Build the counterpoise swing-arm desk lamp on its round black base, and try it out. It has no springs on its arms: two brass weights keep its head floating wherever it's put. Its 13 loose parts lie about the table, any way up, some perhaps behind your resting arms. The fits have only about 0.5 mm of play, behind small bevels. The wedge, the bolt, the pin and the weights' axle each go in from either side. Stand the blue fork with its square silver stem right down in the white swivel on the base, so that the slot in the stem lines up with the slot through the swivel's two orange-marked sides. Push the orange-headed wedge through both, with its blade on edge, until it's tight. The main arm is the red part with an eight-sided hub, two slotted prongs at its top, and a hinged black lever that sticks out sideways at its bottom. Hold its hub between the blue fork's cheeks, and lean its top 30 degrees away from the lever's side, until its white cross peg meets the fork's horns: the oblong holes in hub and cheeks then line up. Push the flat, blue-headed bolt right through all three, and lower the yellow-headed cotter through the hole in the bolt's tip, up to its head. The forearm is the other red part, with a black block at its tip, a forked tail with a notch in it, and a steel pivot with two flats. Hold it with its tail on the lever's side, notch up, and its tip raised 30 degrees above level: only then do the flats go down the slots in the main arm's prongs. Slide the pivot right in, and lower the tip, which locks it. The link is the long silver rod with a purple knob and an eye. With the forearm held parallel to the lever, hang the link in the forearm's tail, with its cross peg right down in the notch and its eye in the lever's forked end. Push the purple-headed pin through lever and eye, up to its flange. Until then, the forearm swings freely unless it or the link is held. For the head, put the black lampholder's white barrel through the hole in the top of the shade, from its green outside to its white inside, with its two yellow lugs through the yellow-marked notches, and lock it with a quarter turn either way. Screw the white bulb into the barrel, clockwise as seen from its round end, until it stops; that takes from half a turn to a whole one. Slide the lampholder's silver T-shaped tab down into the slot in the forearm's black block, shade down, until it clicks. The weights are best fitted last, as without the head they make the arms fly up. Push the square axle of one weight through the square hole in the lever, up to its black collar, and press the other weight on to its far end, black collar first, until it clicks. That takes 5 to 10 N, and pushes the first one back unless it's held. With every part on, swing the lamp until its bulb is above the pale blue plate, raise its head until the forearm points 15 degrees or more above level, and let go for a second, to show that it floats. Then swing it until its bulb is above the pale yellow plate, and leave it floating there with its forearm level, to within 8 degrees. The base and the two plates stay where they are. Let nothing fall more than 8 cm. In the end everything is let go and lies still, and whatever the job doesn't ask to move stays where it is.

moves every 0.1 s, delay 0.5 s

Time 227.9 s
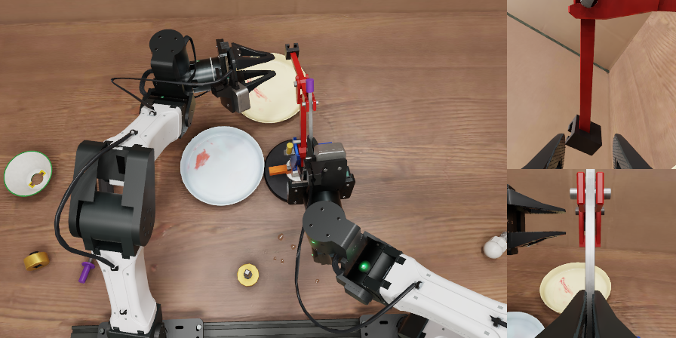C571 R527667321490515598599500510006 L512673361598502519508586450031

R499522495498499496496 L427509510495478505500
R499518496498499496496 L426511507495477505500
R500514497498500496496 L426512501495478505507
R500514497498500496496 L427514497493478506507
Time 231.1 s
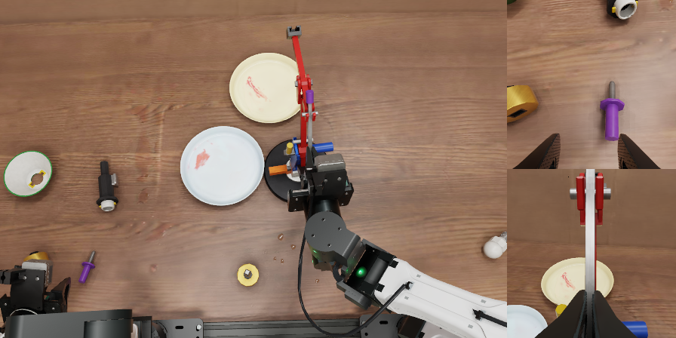C571 R527674319489514598599500511006 L413710266504575566600501493038

L502502501
L502502501
L502502501
L502501501
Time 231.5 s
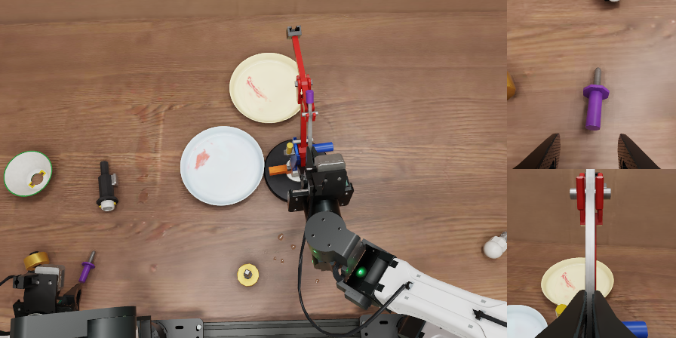C571 R527674319489514598599500511006 L415713266504576565600501493038

hold
hold
hold
hold
hold
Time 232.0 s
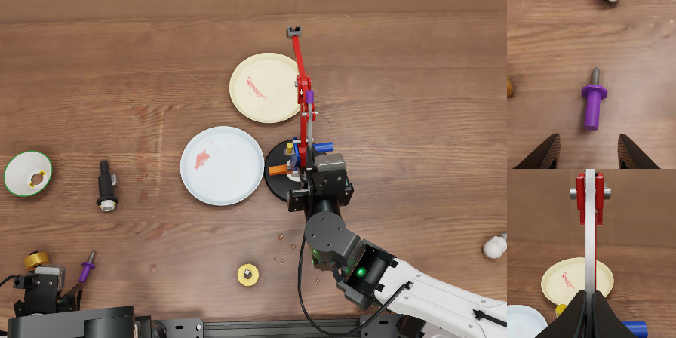C571 R527674319489514598599500511006 L415713266505576565600500492038

L500511505501504500489
L501522510502507500489
L504528514502506498494
L507527516502505497500
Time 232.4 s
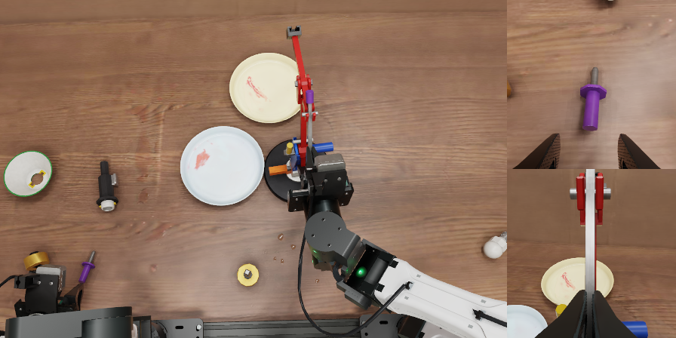C571 R527674319489514598599500511006 L415713266506576565600500492038

L507520514502502497500
L507514512502499496500
L505506508502498496500
L504501505502497496500
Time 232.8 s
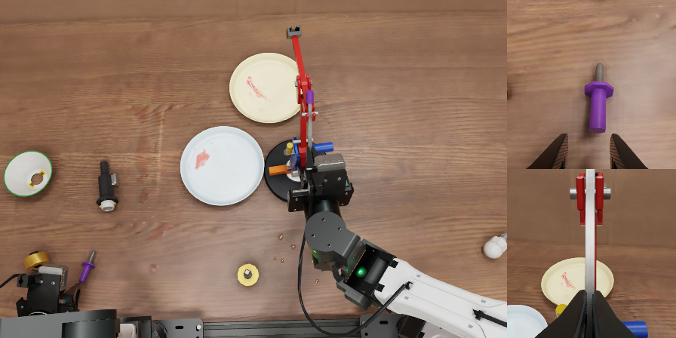C571 R527674319489514598599500511006 L414720267508576564599502486028

L502499504502498497500
L502499504502498498500
L501498504502498498500
L502498504502498498500
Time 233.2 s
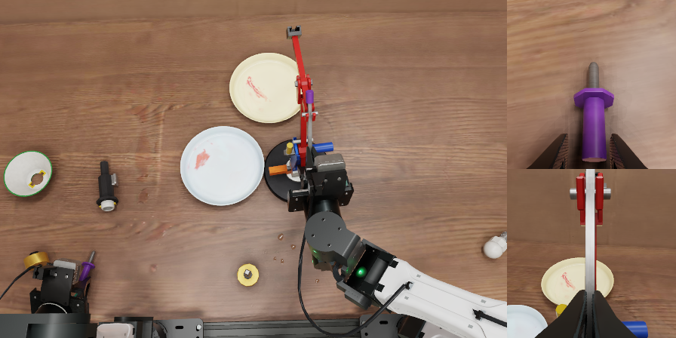C571 R527674319489514598599500511006 L416726270510576564598502483027

L501498503
L501499502
hold
L500500500500500500473
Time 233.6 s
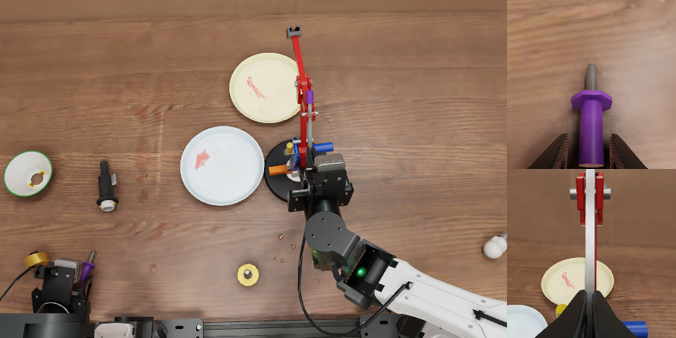C571 R527674319489514598599500511006 L416726270510576565599501484027

L499500500500500500472
L499500500500501501488
L499500500500501501488
L499500500500501501488
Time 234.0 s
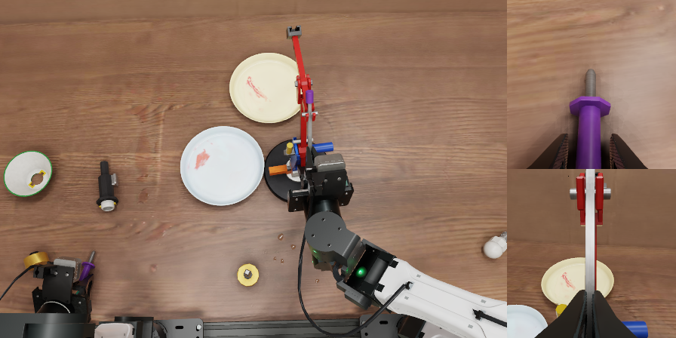C571 R527674319489514598599500511006 L416726271510574566599499485027

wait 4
L499485497500500500490
L500471494
L501461514502508500490
L500460534504516501490
L514468553505522496490
L524475561506522492490
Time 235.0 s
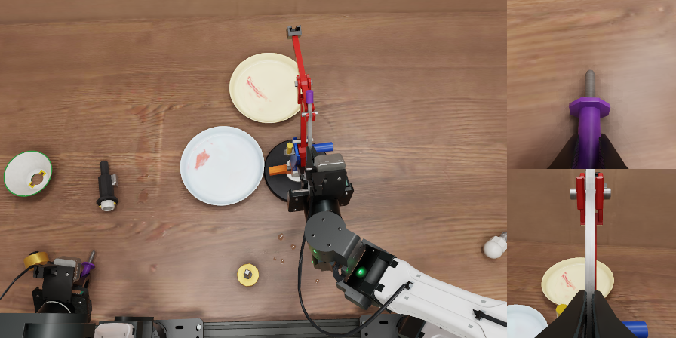C571 R527674319489514598599500511006 L418726271513574566599497485012

L537479560504521487490
L544481556502520484490
L550481550500519484490
L554482546499519485490
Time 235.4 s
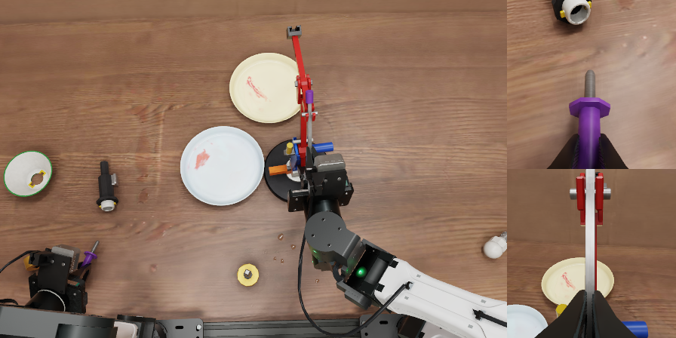C571 R527674319489514598599500511006 L422715280527572564594495466012

L560482538497519485490
L563483532496519485490
L567483524494518486490
L568483519494518487490
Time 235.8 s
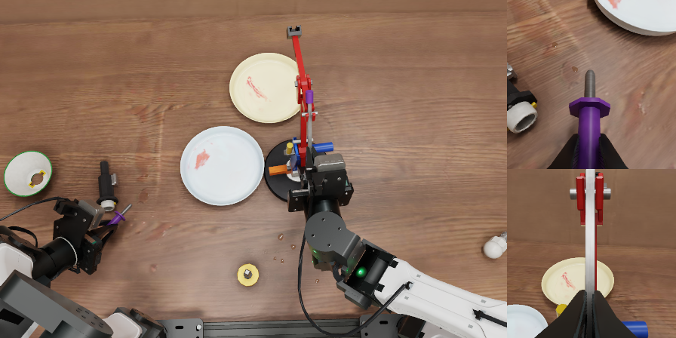C571 R527674319489514598599500511006 L438710298555565552577485438012

L570483511492518488490
L571484505491518488490
L570485497489518489490
L569485492488518490490
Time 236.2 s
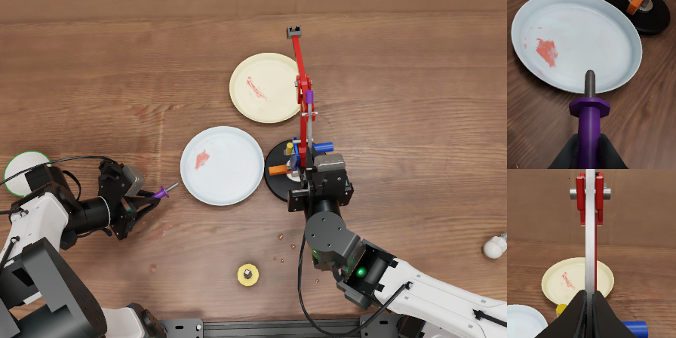C571 R527674319489514598599500511006 L458707307573559534557475422012

L561486490490515492490
L554487490491513494490
L541489496493506496490
L532492503495502497490
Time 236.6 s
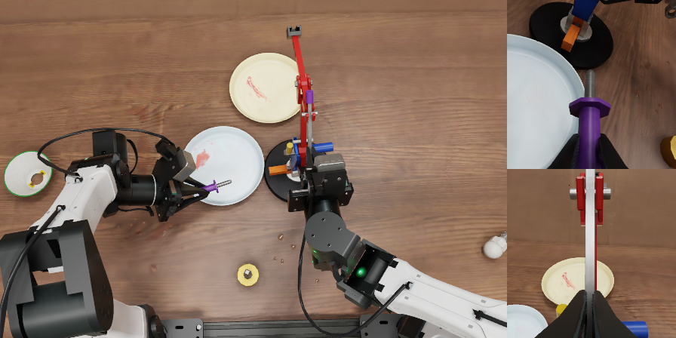C571 R527674319489514598599500511006 L483704308585552509531464412012

L517493505494498499490
L507495504494497500490
L502496505496497500490
L501496505
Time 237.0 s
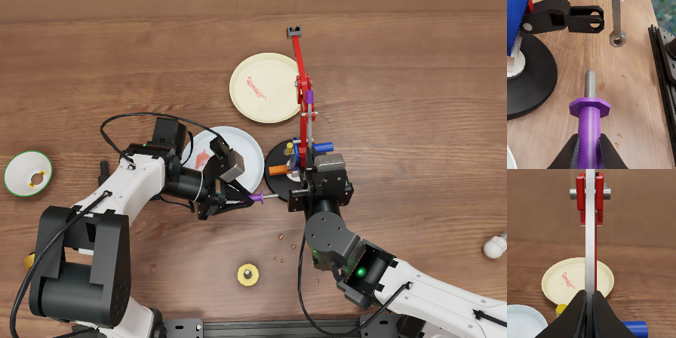C571 R527674319489514598599500511006 L505701303588545485508455411012

L501496504
L501496504
L501496504
L501496504
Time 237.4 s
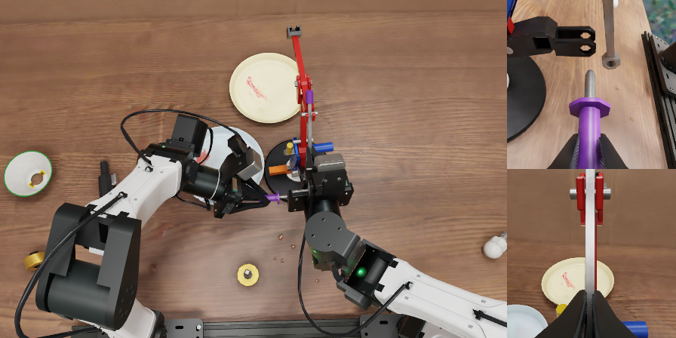C571 R527674319489514598599500511006 L510700303588544484508452413012

L501497503
L501498502
hold
hold
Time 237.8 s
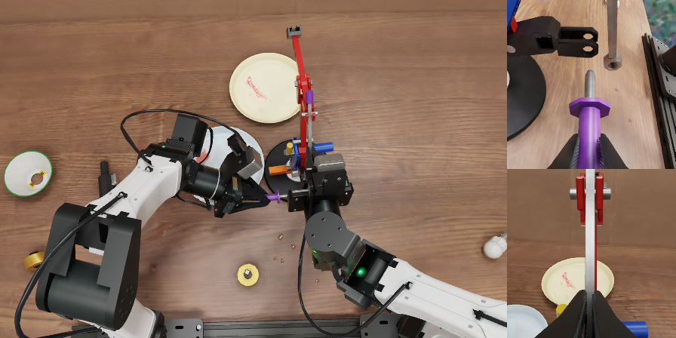C571 R527674319489514598599500511006 L510700303588544484509450414012

hold
hold
R501501502503500500496
R501501504506500500496
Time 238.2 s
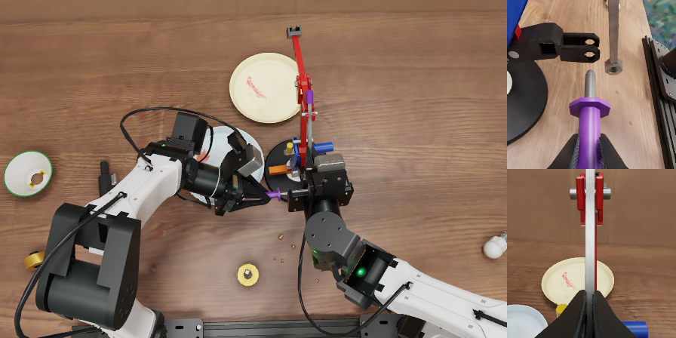C571 R527674319489514598599500511006 L510699304589544485509451414012

R502506504507500498496
R505514504506500495496
R505512504505501494496
R505509504503501494496
R505506504501501495496
R506505504500502496496
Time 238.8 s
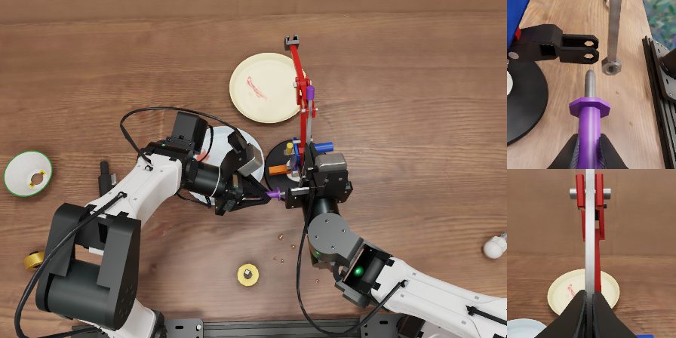C571 R526671320488507599599505512006 L510699304589544485509451413012

R506504505500501496496
R506503505500500495496
R506502505500501496496
R506500505500501497496
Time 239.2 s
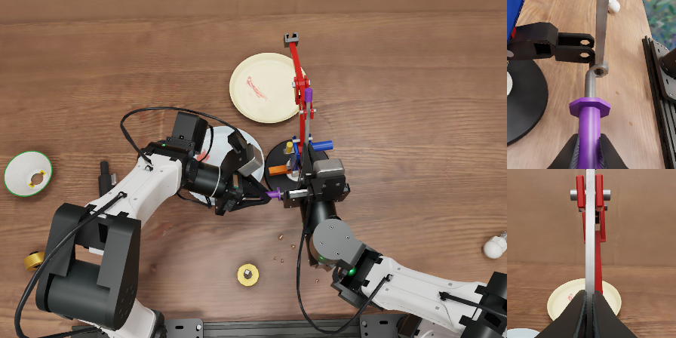C571 R525672320487500599599503513006 L510699304589544485509451413012

R506500505500501497496
R506500505500501497496
R506500505500501497496
R506500505500501497496
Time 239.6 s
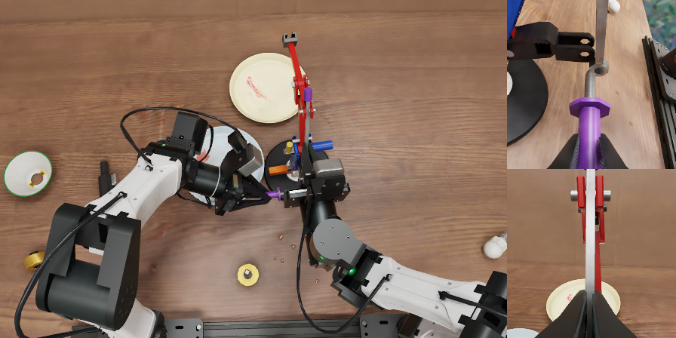C571 R525672320487500599599503513006 L510699304589544485509451413012

R506500505500501497496
R506500505500502497496
R505500505501502497496
R506501505501502497496
R506501505500502497496
R505501504
R505501504
R505501504
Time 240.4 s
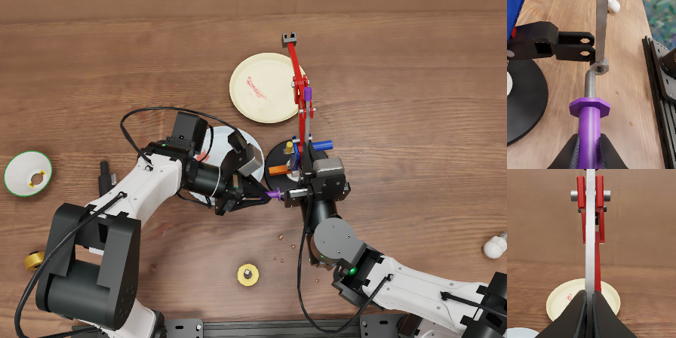C571 R525672321487500599599502513006 L510699304589544485509451413012

R505501503
R505501503
R505501504
R505501503
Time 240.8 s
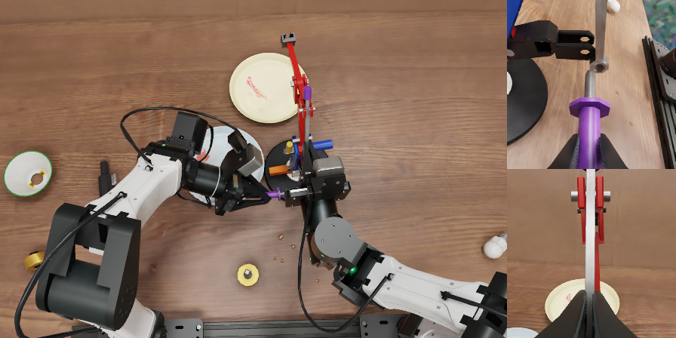C571 R526672321486500599599501514006 L510699304589544485509451413012

R505501503
R505501503
R505501503
R502500500497500499496
R499500496495499499496
R499498496495498501496
R499492497498497505496
R498489498501496506496
R498492498502496504496
R497494497501497503496
R498495497501497503496
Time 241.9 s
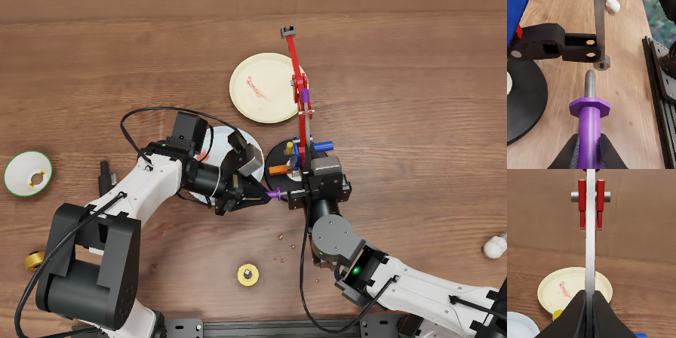C571 R527676320487509599599492514006 L510699304589544485509451413012

R498495497501498504496
R498497497501498504496
R499497496501499503496
R499497496501499503496
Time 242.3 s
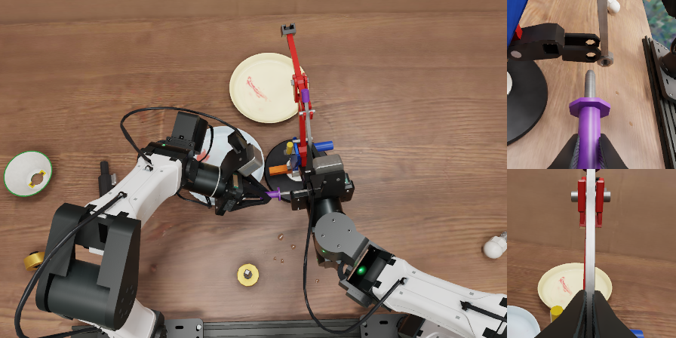C571 R527675320485509598599493516006 L510699304589544485509451413012

R499498496500499503496
R500500497
R500501498
R500503499
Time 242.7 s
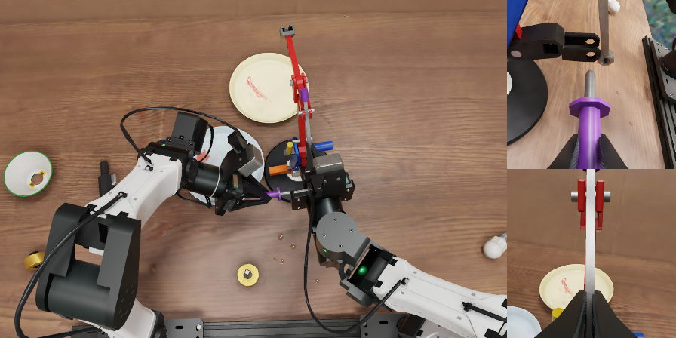C571 R527674321484508598598494517006 L510699304589544485509451413012

R499502499
hold
hold
hold
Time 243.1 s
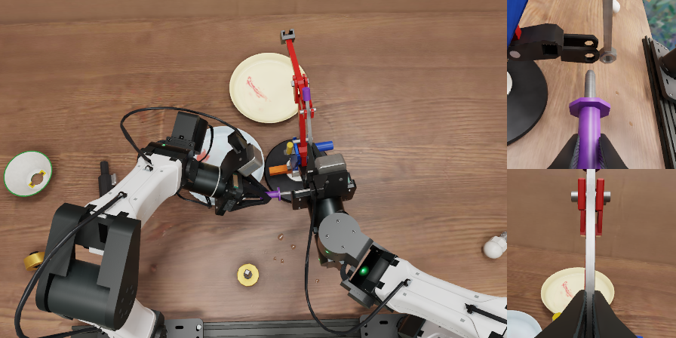C571 R527673320484507598598495517006 L510699304589544485509451413012

R498502498
R497503497498500500496
R497506497
R498506498499502501496
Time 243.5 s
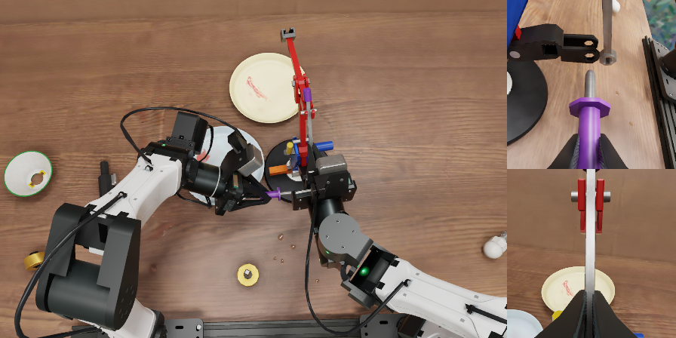C571 R528673320484508598599496517006 L510699304589544485509451413012

R499503499
R500505500
R501505500
R501505501
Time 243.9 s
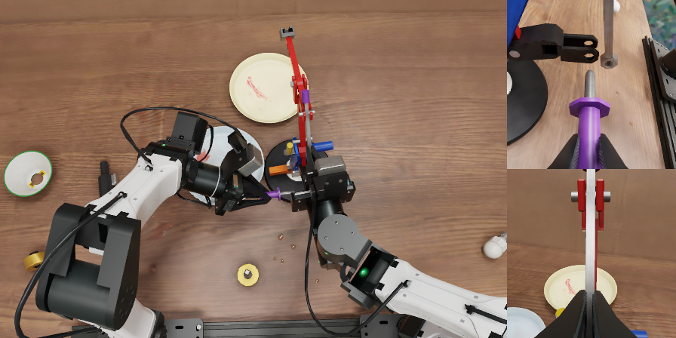C571 R527675319482509598598497518006 L510699304589544485509451413012

R501505501
R501505501
R501503500
hold
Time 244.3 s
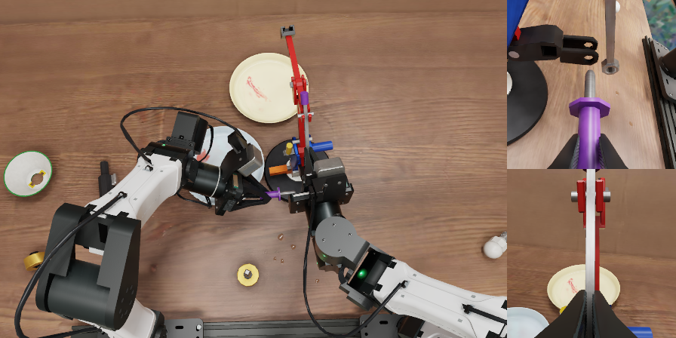C571 R526674319483508598598499517006 L510699304589544485509451413012

hold
hold
hold
hold
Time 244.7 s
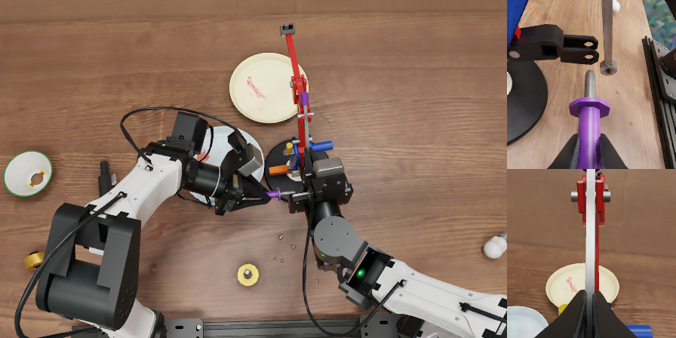C571 R526675319484509598599498517006 L510699304589544485509451413012

R501502501
R502503502500498498496
R502503501
R501501502
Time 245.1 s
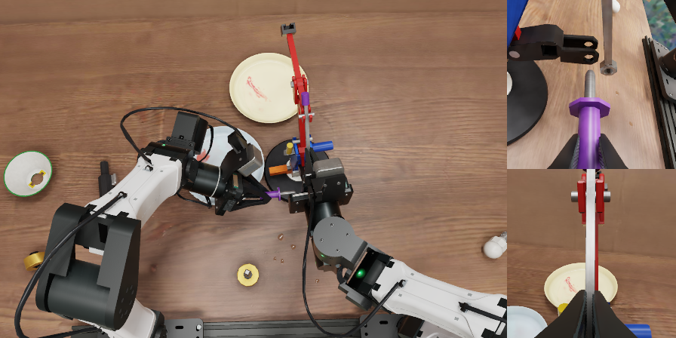C571 R527675319484509598599498516006 L510699304589544485509451413012

R500499502
R500498502
R500498502
R500499502
R501499501
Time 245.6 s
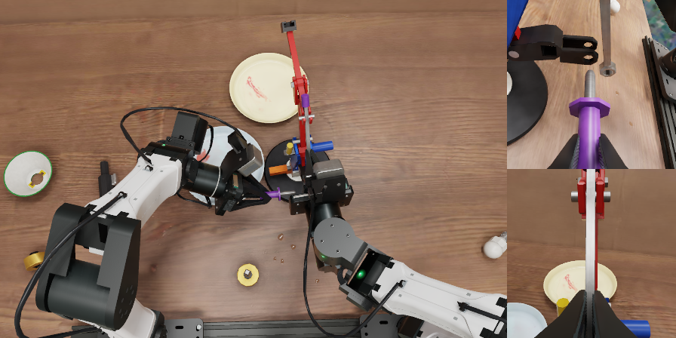C571 R527676319484509598599497516006 L510699304589544485509451413012

R501499501
hold
hold
hold
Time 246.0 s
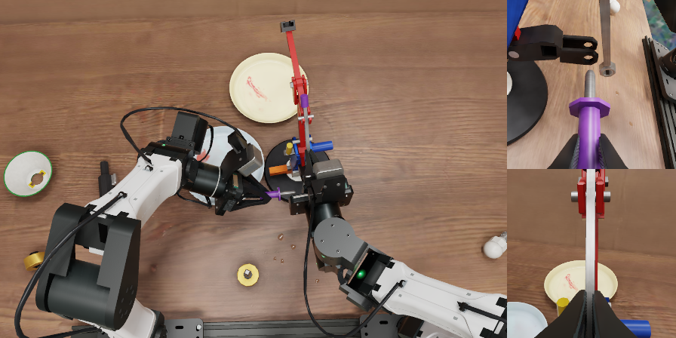C571 R527676319483509598598497517006 L510699304589544485509451413012

hold
R500499501503499502496
R500499502505498502496
R500504504506498500496
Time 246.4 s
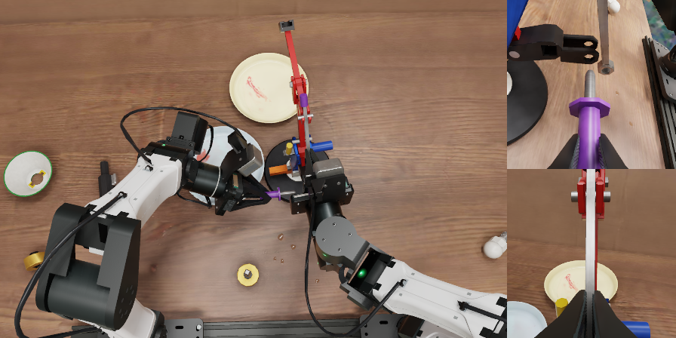C571 R527676319482509598598496518006 L510699304589544485509451413012

R499510504506499497496
R498508504505499496496
R498507503503500496496
R497502502501500497496
